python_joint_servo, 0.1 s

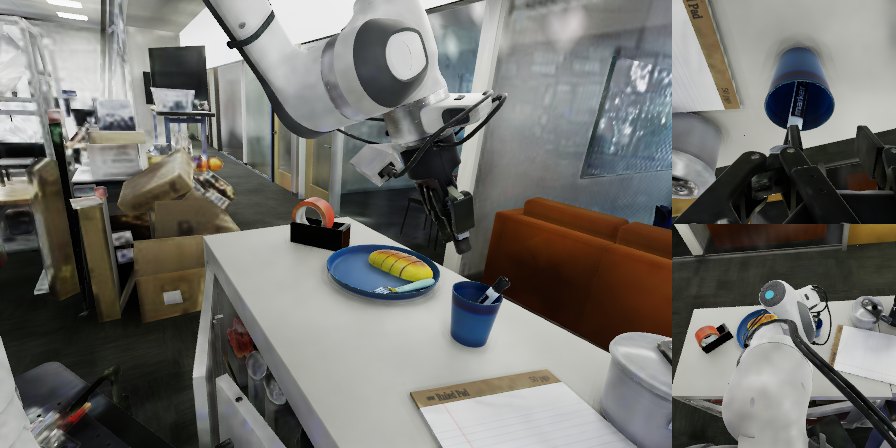R joints -21 -1 -11 -135 -24 155 39, 494 -321 164, 23 -34 -91, 79 61 -3, 44. Camera -36 -402 349, 83 45 -32, 49 -87 5
arm.servo_j([-0.361, -0.016, -0.192, -2.361, -0.421, 2.704, 0.681])
arm.gripper.move(0.044)

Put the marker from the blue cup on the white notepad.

arm.servo_j([-0.374, 0.054, -0.212, -2.300, -0.534, 2.732, 0.877])
